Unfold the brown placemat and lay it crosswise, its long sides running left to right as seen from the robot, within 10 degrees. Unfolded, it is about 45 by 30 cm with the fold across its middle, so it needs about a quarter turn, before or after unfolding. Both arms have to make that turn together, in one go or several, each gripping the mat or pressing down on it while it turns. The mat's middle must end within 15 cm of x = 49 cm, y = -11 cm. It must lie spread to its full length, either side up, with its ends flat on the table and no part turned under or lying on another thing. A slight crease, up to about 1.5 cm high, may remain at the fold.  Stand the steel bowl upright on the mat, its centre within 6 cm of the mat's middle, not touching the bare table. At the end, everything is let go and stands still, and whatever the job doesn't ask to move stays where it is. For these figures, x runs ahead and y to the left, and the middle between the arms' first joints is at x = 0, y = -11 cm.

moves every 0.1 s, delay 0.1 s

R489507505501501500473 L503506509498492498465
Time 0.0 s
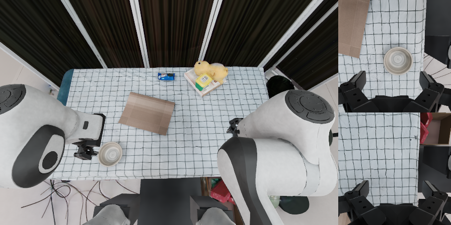C567 R557637275502600498497498400085e551551158 L433637281502600499497500400083e426551163

R478513510502503500473 L507512517496485496465
R466520514503504500474 L510518526494481495468
R457528515502504501488 L512524534493480495483
R454532516502504501500 L513528539492480495500
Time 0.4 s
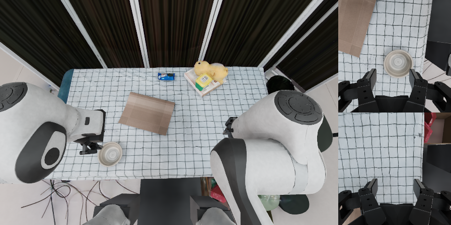C567 R549640279503600502496502400058e550550161 L435640285505600498513498401050e426549170

R466526511500503501500 L511523531493486496500
R467525511500504502500 L511523531493486496500
R465525513501504502500 L512522532493485496500
R460526515502505502500 L513522535493482495500
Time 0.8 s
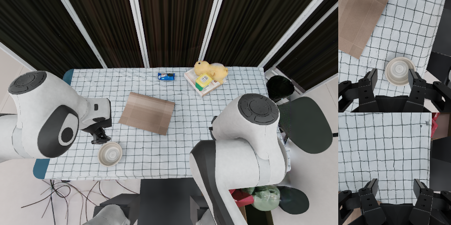C567 R541645282504600504494504400058e550548166 L438645292508599495524493403050e427545181

R467522511501504502500 L511518528494486496500
R466524510500504502500 L511520529494486496500
R464525512500504502500 L512522531494485496500
R459526515501505502500 L514524535494483495500
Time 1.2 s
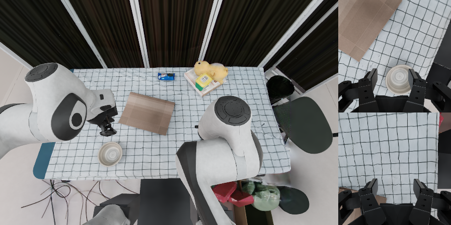C567 R531652287504600507491507401058e549546173 L441650300513599492538487408050e428543194

R466521512500504502500 L511519528495487496500
R464522513500504502500 L511521530495486496500
R463522515500504503500 L512522531494484495500
R458525518501504502500 L514524535494482495500
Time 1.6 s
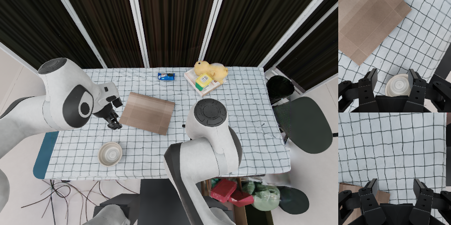C567 R523657290505600509489509401058e547544180 L443654306517598490547483414050e429543203

R466520513500504502500 L511520528495487496500
R465522514499504501500 L511522530495486496500
R465523516500504501500 L512523531494485495500
R461525519501504500500 L514525535494482495500
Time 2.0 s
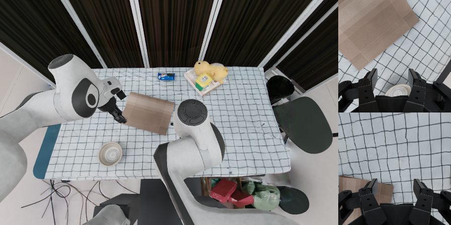C567 R512663294503599510485511402058e545544190 L446659314522597489559478423050e429545214

R470521516 L511520528495487496500
R469524516500503500500 L511523530495486496500
R468525518501503500500 L513524531495485495500
R464526521502503500500 L514526534494482495500
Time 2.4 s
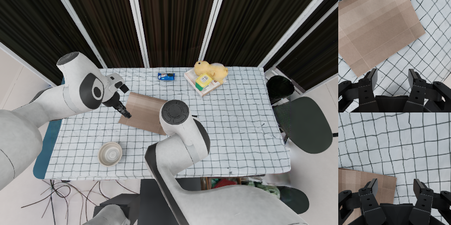C567 R504667297503599512484512402058e544544199 L449664321526596488567474430050e429547223

R472522516 L511522528495486496500
R471525516501503500500 L511525528495486496500
R470527518501503500500 L512528529495485495500
R466530520502504500500 L513530531495483495500
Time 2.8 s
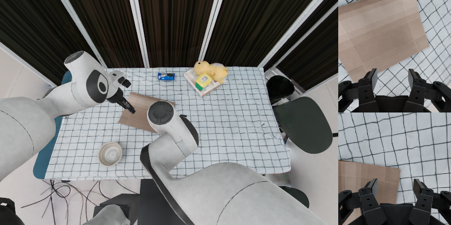C567 R496673301504599514482515403058e543546210 L451669327530595488574469441050e430550231

R471525515500503500500 L511525525496487496500
R470529514500503501500 L511528525495486496500
R469533515501503500500 L511531525495484495500
R467537516502504500500 L512534527494482494500
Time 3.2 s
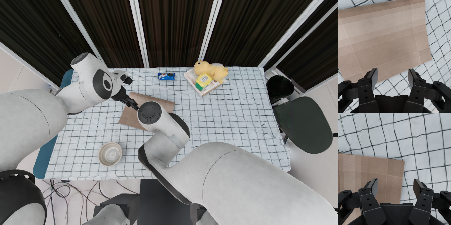C567 R488680305505599516480516403058e541549221 L454676333534593489580465452050e430554239

R474531512501503500500 L509529521496486496500
R476535512501503501500 L508532520495486496500
R479535513 L508531519495486496500
R481535513502503500500 L508530518496486495500
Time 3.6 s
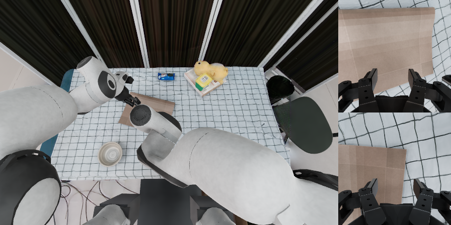C567 R480689308505598517477518404058e539554232 L456685338539592490585460466050e430559246

R482533511502503500500 L508529517496487496500
R485527509 L506523514497489496500
R488523508 L506520512497489496500
R491519507502502500500 L505517511497489496500
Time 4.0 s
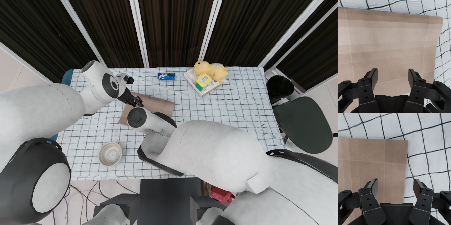C567 R477696309505598517475518405058e536558237 L457690340542591491587458474050e430562250

R492517507502502499500 L505515510497490496500
R493516506502502499500 L504515509497491497500
R493515505 L504514508497491497500
R493515505502502500500 L505514508497491497500
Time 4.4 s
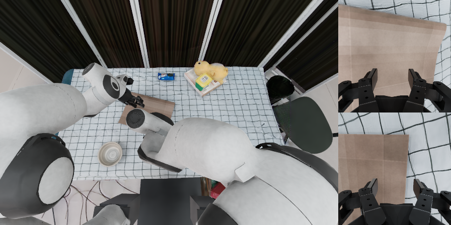C567 R475699310506598518474519405058e534561240 L457693341544590493588456482050e430564252

R494515505 L505514508498491497500
R495514505 L505513508498492497500
R496511504 L504511507498494497500
R497509504 L503509506498495498500
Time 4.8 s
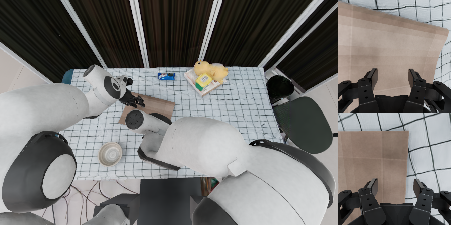C567 R474702311506598519473519406058e533562241 L457695342545589494588454486050e430565253

R497507504 L503507506499496498500
R497505503 L503506506499497498500
R498505503 L504506506499497498500
R498505503 L503506505499497499500
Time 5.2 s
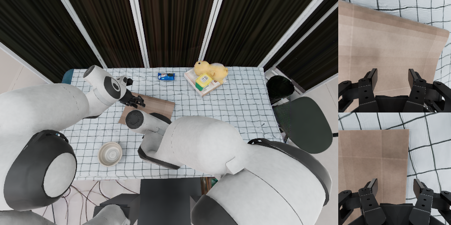C567 R474702311506598519473520406058e532563242 L458695343546589494588454488050e430566254

R498505502 L502506504
R498505501 L501504502
R499503501
hold
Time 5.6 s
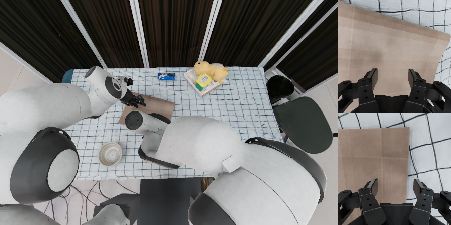C567 R473703312506598520473520406058e532564243 L458697344547588494588453490050e430567256

L500497499
R501498500 L500497499
L500498499
L499498498
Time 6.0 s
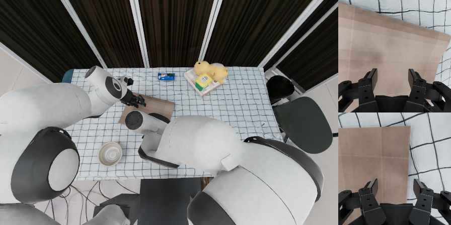C567 R473704312506598520473521406058e532564243 L458697344547588494588453490050e430567256

L499498498
L499498498
L499498498
L499498498
L499498498
L500498498
L500498498
L500499498
L500500497
L500500497
L500501497
R501502499501501500500 L500503497
R501505499 L500506498
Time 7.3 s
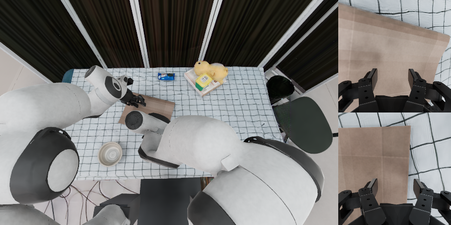C567 R473703312506598520473521406058e532564243 L458697344547588494588453490050e430567255

R501507499500502500500 L500508499
R501509500 L500508501
R500509501 L500509502
R500511501 L501510504
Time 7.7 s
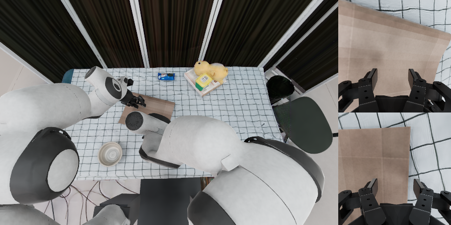C567 R474704312506598520472521407058e532564243 L458697343546588494588453490050e430567256

R499512501 L501511505
R498513501 L501512505
R498514500 L501513505
R497514501 L501514505
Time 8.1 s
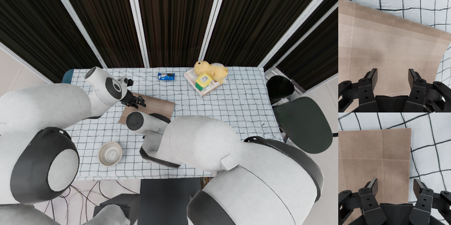C567 R475705312507598520471521407058e531564243 L458698343546588494588453491050e430567256

R497515501 L501514505
R497514501 L501514505
R496514502 L502514506
R496514502 L502514506
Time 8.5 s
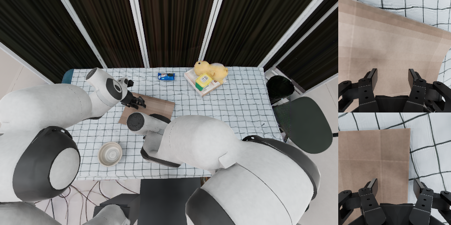C567 R475706312506598520471521407058e531565244 L458700343546589494588454491050e430568256

R496514502 L502514506
R496514503 L502514507
R496515503 L502514507
R496515504 L502514507
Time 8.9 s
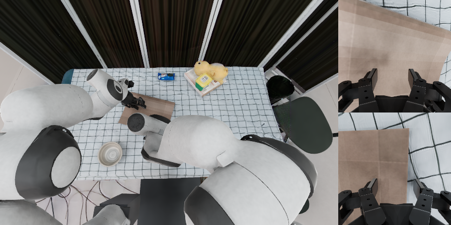C567 R475707311506598520471521407058e531565244 L458701342546589493588454491050e430568257

R495515504 L502514507
R495515504 L501514508
R500500500 L500500500500500500500
R500500500500500500500 L500500500
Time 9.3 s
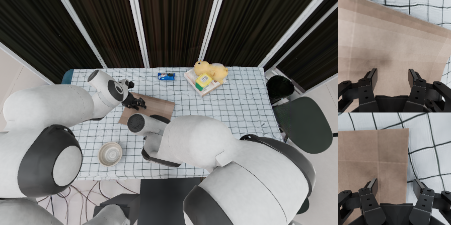C567 R475708311507598520472521406058e530566244 L458702342546589493588454492050e430569257

hold
hold
hold
hold
R501501500500501500478 L500505500
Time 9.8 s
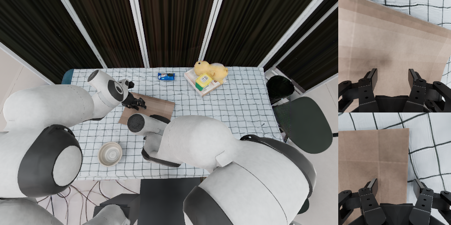C567 R475707311507598521472522407058e530565244 L458702342546589493588454492050e430569257

R501501502499501500478 L500511500501501499500
R501501503499501500479 L500516500
R502502505499501500493 L500521501502502499500
R503501508 L500520503503502499500
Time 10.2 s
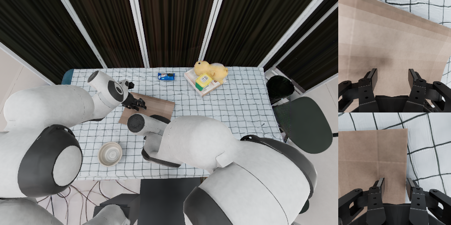C567 R475707312507598521472522407036e531565244 L458704341546589493588454492050e430569258

R502499511 L500517504503502499500
R503495513 L501513505502502499500
R503492514 L501511504
R502489514 L501511503
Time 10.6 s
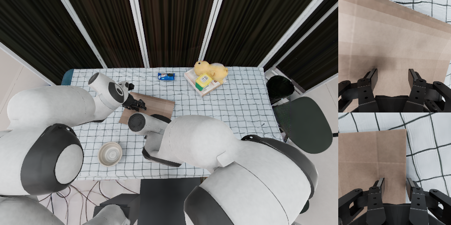C567 R476707313507598521471522407036e531565244 L458705342546589494588454492050e430569258

R501485514 L501511503
R501484515 L501511502
R500484515 L501512502
R500487514 L501512502
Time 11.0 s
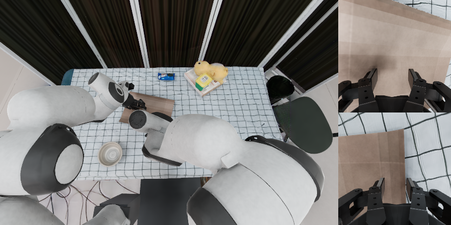C567 R477704315507597522471523407036e532564244 L458705342546589495588454491050e430570258

R501492514 L501511502
R501497512 L502510502
R502500511 L502508503
R501502510 L501504504
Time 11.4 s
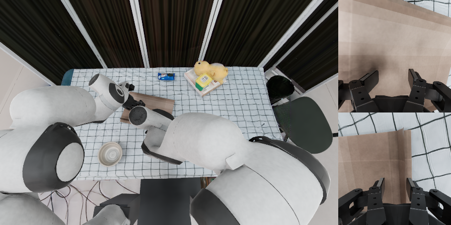C567 R478701318507597523470524407036e533564243 L458708341547588494588453490050e430571259

R500503507497500500464 L500500505
R498504506497500500464 L499496505
R498504504497500500465 L499494505
R497504504497499500480 L499494503
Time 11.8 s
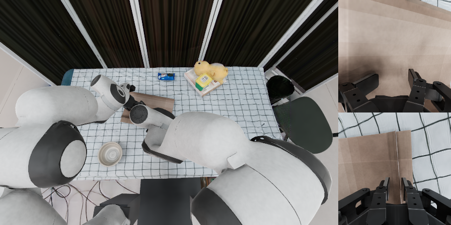C567 R478701319507597523471524407005e533564243 L458708342547588494587453490050e430572261

R498504504497500500494 L499495501
R498504504497500500500 L498498498
R498505504497500500500 L498498497
R498505503 L498498497
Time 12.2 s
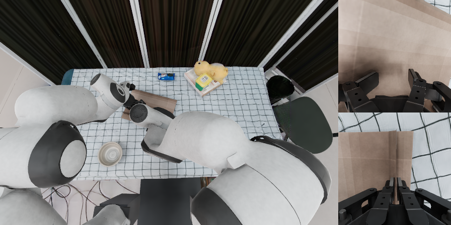C567 R478701320507598521470522407005e533564244 L458708343547588494587453490050e429572261

R498504502 L499498497
R499503501 L499498496
L500498496
L500499496
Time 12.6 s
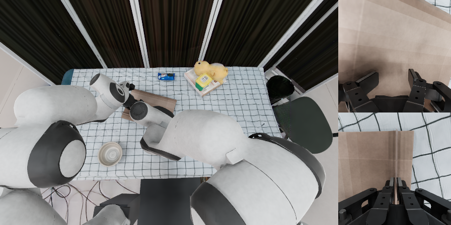C567 R478702321507598520470521407005e533565245 L458708343547588495587453490050e429572261

L500499496
R499498499 L500499496
R499498499 L500499496
R499498499 L500500496
